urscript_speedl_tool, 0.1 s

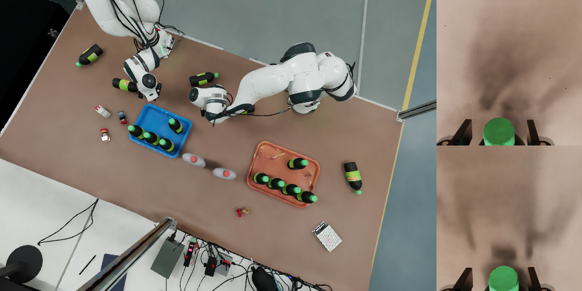R -485 1159 570, -44 85 29, -26 19 -95, 61. L 63 1163 420, 49 87 8, -15 0 99, 60. Camera 1193, 1 99 17, 100 -1 0

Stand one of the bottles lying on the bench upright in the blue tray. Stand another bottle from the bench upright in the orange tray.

speedl(in_tool([0.000, 0.000, 0.000, 0.00, 0.00, 0.00]), a=5) # right
rq_move(197) # right
speedl(in_tool([0.000, 0.000, 0.000, -0.01, 0.01, -0.05]), a=5) # left
rq_move(199) # left
